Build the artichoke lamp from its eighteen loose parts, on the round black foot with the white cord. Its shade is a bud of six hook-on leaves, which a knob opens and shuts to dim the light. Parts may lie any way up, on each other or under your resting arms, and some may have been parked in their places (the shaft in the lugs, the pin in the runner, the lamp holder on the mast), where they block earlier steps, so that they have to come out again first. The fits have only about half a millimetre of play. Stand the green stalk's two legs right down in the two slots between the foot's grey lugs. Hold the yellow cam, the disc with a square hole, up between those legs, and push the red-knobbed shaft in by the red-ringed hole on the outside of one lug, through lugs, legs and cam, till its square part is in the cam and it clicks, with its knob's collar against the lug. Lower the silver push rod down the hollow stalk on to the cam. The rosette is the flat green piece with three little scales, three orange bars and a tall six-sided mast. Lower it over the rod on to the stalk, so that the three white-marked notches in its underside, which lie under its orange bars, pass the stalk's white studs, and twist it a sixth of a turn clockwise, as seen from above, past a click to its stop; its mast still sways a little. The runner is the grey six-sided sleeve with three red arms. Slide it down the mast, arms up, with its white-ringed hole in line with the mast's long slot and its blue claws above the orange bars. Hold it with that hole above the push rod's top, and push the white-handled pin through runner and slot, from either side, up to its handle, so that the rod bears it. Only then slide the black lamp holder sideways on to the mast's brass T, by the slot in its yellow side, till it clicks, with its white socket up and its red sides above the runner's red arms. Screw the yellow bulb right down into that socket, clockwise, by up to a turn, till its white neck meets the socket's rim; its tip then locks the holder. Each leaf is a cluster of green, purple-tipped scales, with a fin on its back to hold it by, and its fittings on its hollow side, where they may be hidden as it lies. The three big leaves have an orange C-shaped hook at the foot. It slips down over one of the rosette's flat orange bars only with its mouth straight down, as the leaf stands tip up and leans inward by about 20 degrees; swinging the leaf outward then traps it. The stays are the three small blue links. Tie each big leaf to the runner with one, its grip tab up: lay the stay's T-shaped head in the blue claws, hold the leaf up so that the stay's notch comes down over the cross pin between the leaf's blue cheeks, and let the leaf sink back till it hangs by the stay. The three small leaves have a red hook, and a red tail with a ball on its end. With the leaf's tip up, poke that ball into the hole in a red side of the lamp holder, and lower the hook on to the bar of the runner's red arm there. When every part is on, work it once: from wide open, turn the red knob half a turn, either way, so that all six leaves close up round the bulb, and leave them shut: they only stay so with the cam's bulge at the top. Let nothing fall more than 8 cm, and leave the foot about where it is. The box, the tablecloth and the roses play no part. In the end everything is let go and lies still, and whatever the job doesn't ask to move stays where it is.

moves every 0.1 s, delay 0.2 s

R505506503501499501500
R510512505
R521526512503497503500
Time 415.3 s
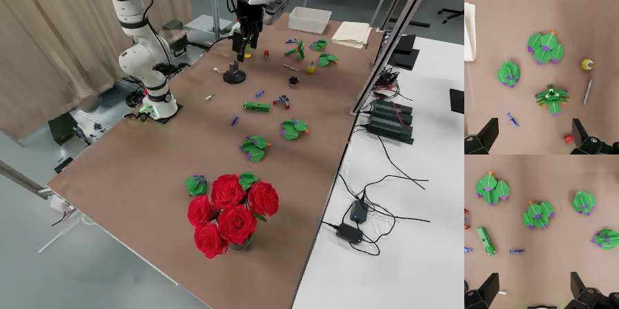C553 R515595421497600506450503414087e422552479 L650611642500600496451497413088e551550710

R531538519504496504500
R542553528505494506500
R549563534505494507500
R549569539505494507500
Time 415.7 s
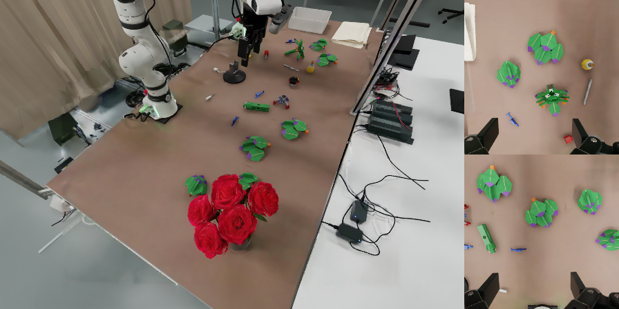C553 R521604425492599509453504412087e427554477 L650611642500600496451497413088e551550710

R548571541505494508500
R542570543504494508500
R538568544503494508500
R534567545502494508500
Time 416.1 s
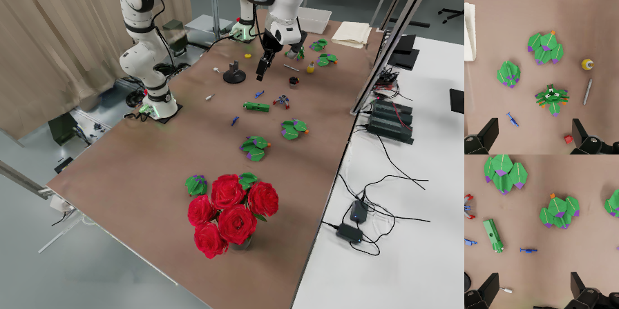C553 R535627438482597515460507409087e438560474 L650611642500600496451497413088e551550710

R531566546501494508500
R527567547500494509500
R524567548500494509500
R520568549500494509465
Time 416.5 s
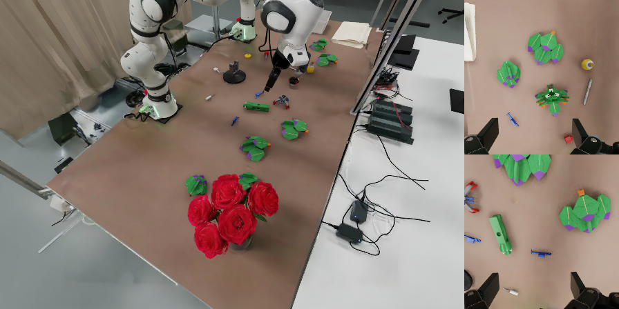C553 R543652456470594517467507406087e451569474 L650611642500600496451497413088e551550710

R518569549499494508465
R513568548499494508466
R510566548498494508484
R506561545498494507500
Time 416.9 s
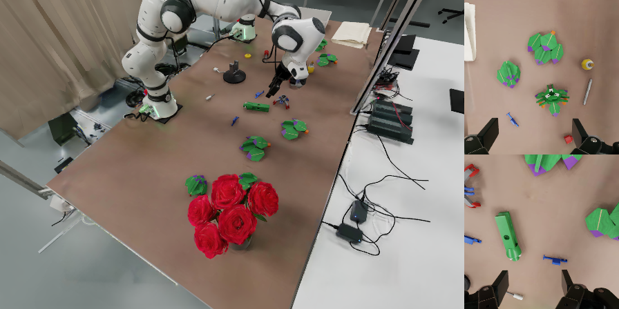C553 R546672471460590517472506404053e460577476 L650611642500600496451497413088e551550710

R504556541498495506500
R502548535498496505500
R501541530498496505500
R501532523498497504500
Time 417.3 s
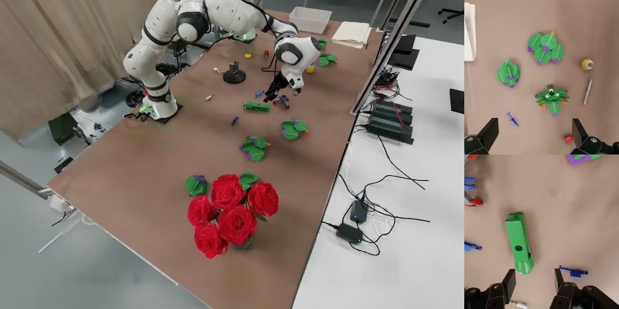C553 R545691485452586514478503402052e467586480 L650611642500600496451497413088e551550710

R502526519498498503500
R503519514497498501500
R504515511497499501500
R505508507
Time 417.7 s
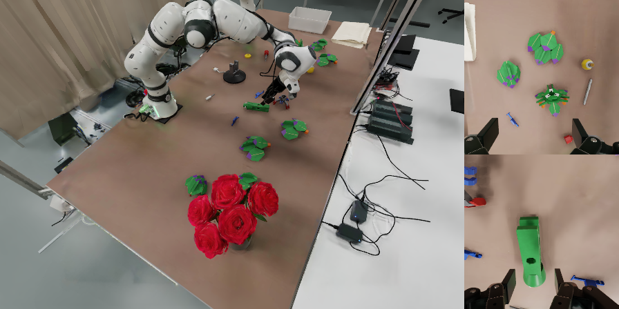C553 R542701492447584512481502402052e471592482 L650611642500600496451497413088e551550710

R506503504
R507500501
R507499500
R506499500
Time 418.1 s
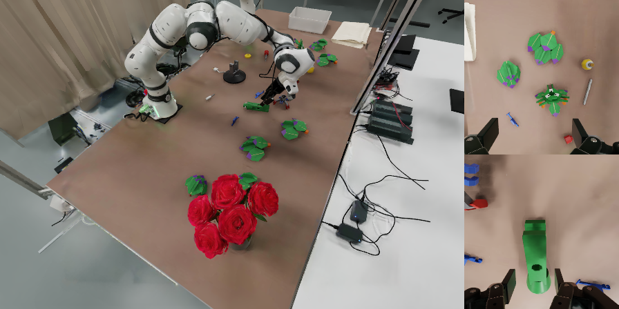C553 R542703494446583511482501402052e472594483 L650611642500600496451497413088e551550710

R505500500
R505500500
R505500500
R505500500
R505500500
R505500500
R505500501
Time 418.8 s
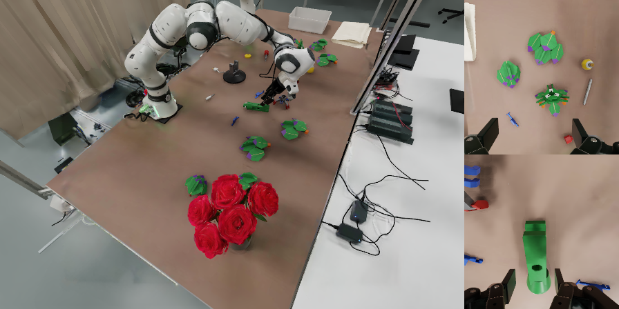C553 R543703494446584510482500402052e473594484 L650611642500600496451497413088e551550710

R503500501
hold
hold
hold
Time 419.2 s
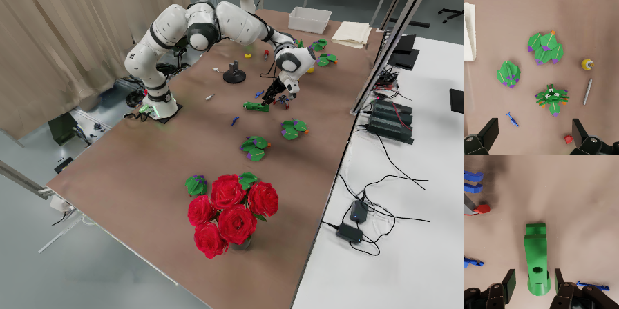C553 R544704494447584509482499402052e473594484 L650611642500600496451497413088e551550710

hold
R494507501
R489514501
R485519502501500500500
R484520501
R485517501
R486513501
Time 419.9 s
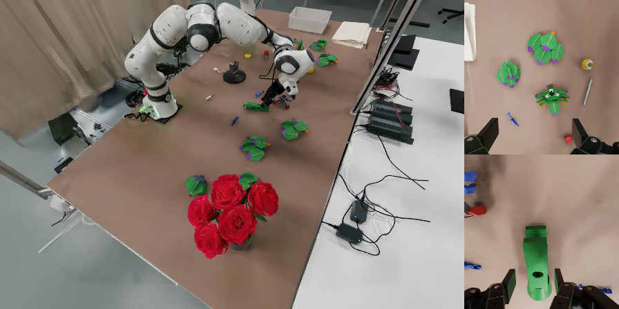C553 R541709495446584510482500402052e473595483 L650611642500600496451497413088e551550710

R488510501
R491506500
R491505500
R491505499
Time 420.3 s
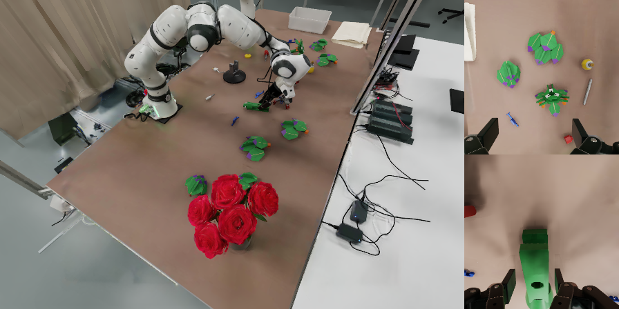C553 R539712495446584510482500402052e473595483 L650611642500600496451497413088e551550710

R490506499
R490506499
R491503499
R492501499
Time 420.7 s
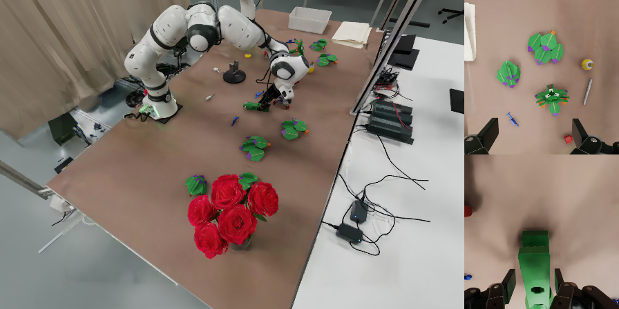C553 R538714495446584510482500402052e473595483 L650611642500600496451497413088e551550710

R493499499
R494499498
R494498498
R494498498
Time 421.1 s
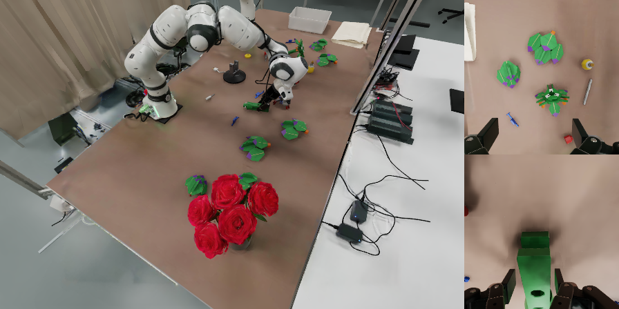C553 R538714495446584510482500402052e473595483 L650611642500600496451497413088e551550710

R494498498
R494498498
R494498498
R494498498
R494496499
R496495499
R497495500
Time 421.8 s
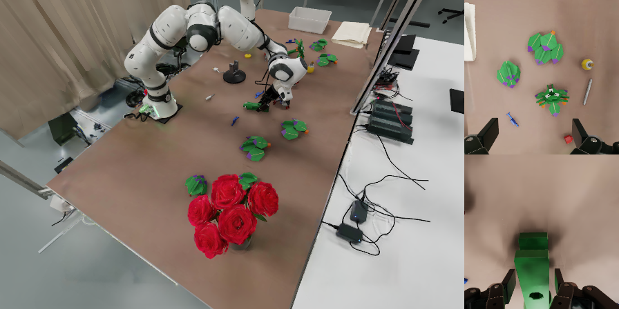C553 R537715495446584510482500402052e473594482 L650611642500600496451497413088e551550710

R498496500
R498497500
R498497499
R498497499
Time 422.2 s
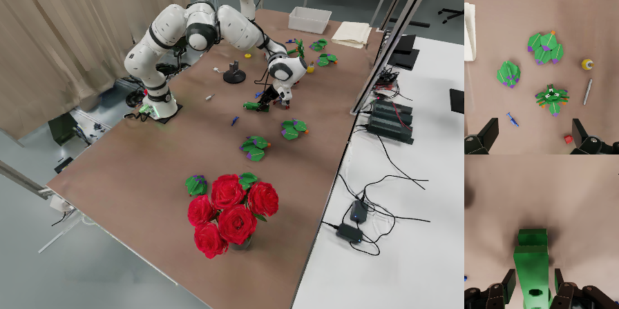C553 R537715495447584510482500402052e472593482 L650611642500600496451497413088e551550710

R499497499
R499498499
hold
hold
hold
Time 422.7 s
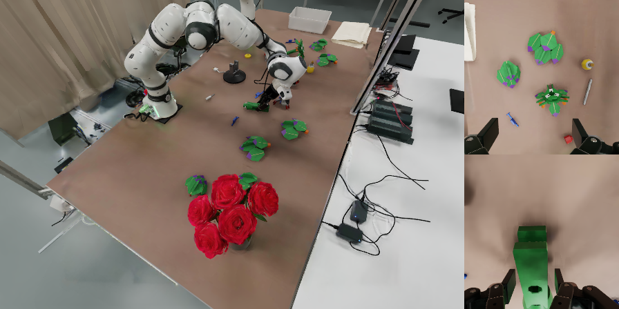C553 R536714495447584510482500402052e472593482 L650611642500600496451497413088e551550710

R500501500500499500460
R500500500500499500460
R501500500500499500460
R501500500500499500467
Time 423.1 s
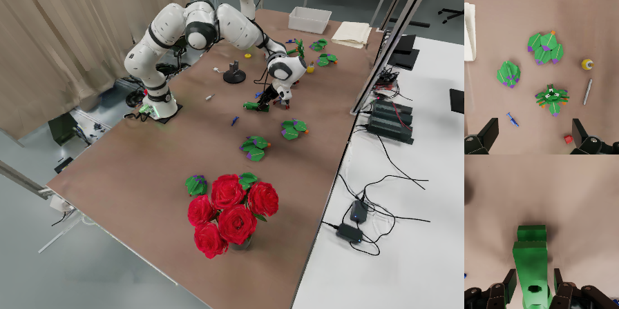C553 R536714495447584510482500402031e472592482 L650611642500600496451497413088e551550710

R501500500500500500471
R501500500500500500471
R501500500500500500471
hold
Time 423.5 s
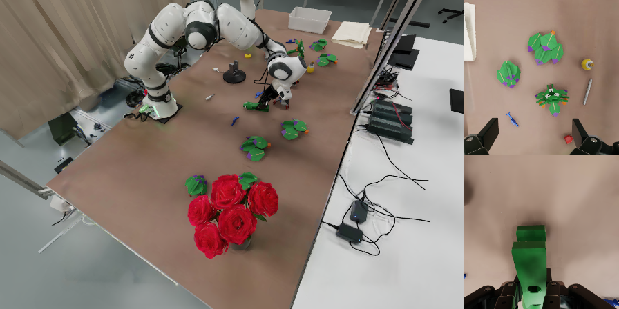C553 R536714495447584510482500402029e471592482 L650611641500600496451497413088e551550710

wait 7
R501493500 L498501493499500499500
R501487500 L495503485498500499500
R504473505502501499490 L488506467495500498500
R506461511504502499490 L481509451493499497500
R514452529511505498490 L470512434490499496500
R521446547517508497490 L462513425488498496500
R528444557522509496490 L454513423486497497500
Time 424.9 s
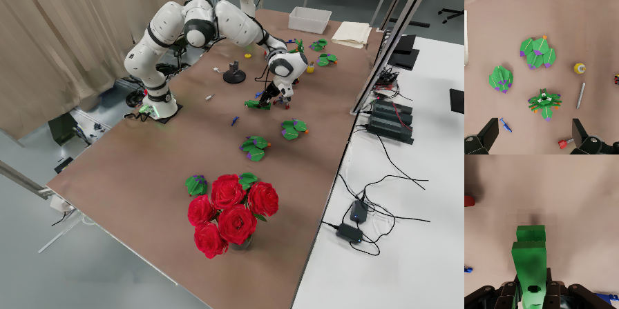C553 R539707496449585511481502402029e470589482 L647613630502600491450494414088e550550709

R532444560524509495490 L448511426485497497500
R533444559525508495490 L443509432485496498500
R534442557526507495490 L439507436485496499500
R533439555526506494490 L434505442484495500500
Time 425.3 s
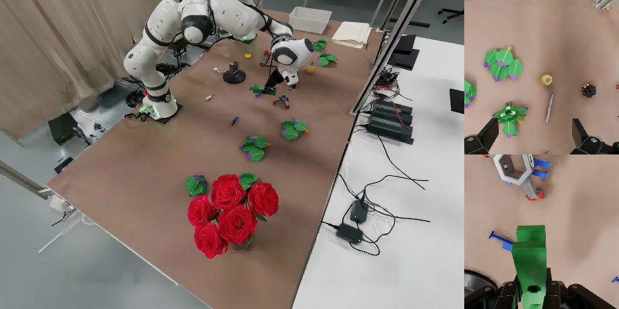C553 R549691513458585532473522406029e468586482 L633617604505597477451483415088e547550707

R532437554526505494490 L431504445484494501500
R530435552526504493490 L428504450484494502470
R529432550526503493490 L425504454484493503470
R526433545525503493490 L424503460484493504471
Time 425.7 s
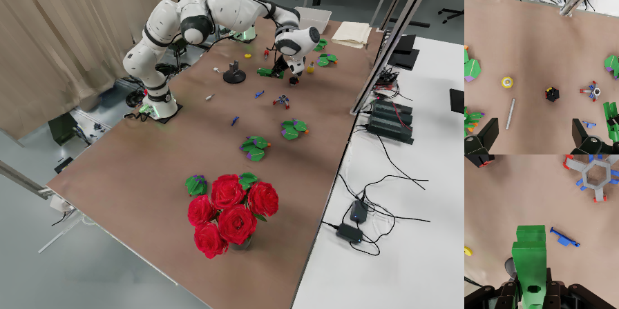C553 R559674529467578552470544415029e467586481 L614620582505592462454469417087e542549707

R524434541524502493490 L424502465484493504489
R521438536522501494490 L428501474486493505500
R519441532520501494490 L432500481487492505500
R516447527519500495490 L441499489488493505500
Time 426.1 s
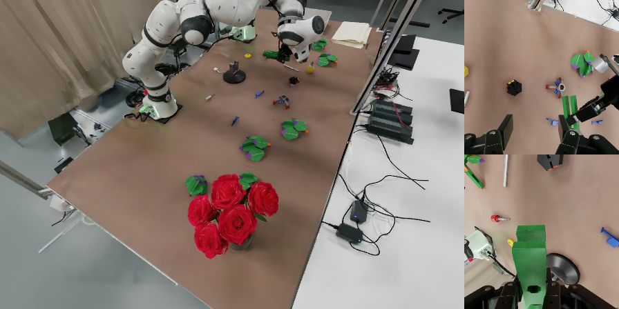C553 R567654543475568569472563428029e467585481 L587622566503584446460452422058e536549709

R513452524517500495490 L447499493489493505500
R511460519516500496490 L460502496492494504500
R509466515514499497490 L470506495494495503500
R508471512513499497490 L483507496496496502500
